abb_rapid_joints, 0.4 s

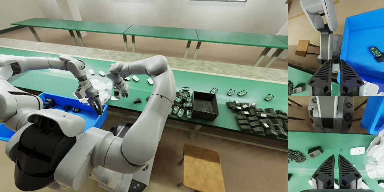R joints 27 -9 -118 -94 -7 10 60, 525 83 53, 34 4 -94, -12 99 0, 16. L joints -48 73 146 -111 -7 -54 -62, 313 206 75, -22 -34 -91, -18 94 -30, 36. Camera -82 -273 751, 67 21 -71, 30 -95 1
T_ROB_R: MoveAbsJ [26.5,-9.2,-117.5,-94.5,-6.9,9.8,60.0], vmax, fine, tool0;
T_ROB_R: g_MoveTo 16.1;
T_ROB_L: MoveAbsJ [-47.8,73.0,146.1,-111.3,-7.1,-54.0,-62.1], vmax, fine, tool0;
T_ROB_L: g_MoveTo 35.6;

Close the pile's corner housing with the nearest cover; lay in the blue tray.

T_ROB_R: MoveAbsJ [25.3,-4.4,-117.4,-90.1,-5.5,9.4,59.7], vmax, fine, tool0;
T_ROB_R: g_MoveTo 16.0;
T_ROB_L: MoveAbsJ [-50.8,73.7,148.2,-114.0,-1.8,-61.8,-61.6], vmax, fine, tool0;
T_ROB_L: g_MoveTo 30.9;
